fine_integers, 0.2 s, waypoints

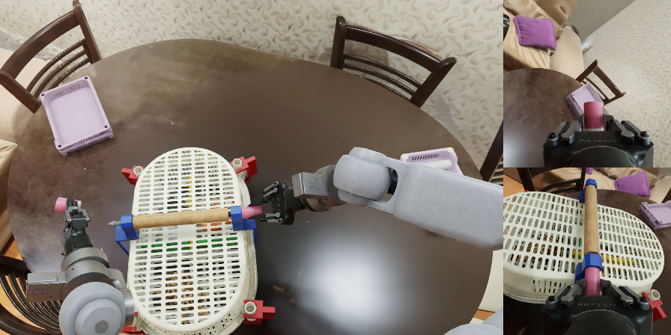R 429 -140 224, 33 59 -74, 94 -21 26, 24. L 531 228 285, 91 21 -36, 42 -44 80, 29. Camera 66 -25 1026, 50 -16 -85, -30 -95 0
42887,-13978,22417,-20447,-18085,-10006,2393,53075,22807,28472,18475,13363,14447,2926

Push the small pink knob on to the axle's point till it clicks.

42879,-14004,22419,-20450,-18081,-10005,44,51561,21733,24577,17372,15650,12731,0
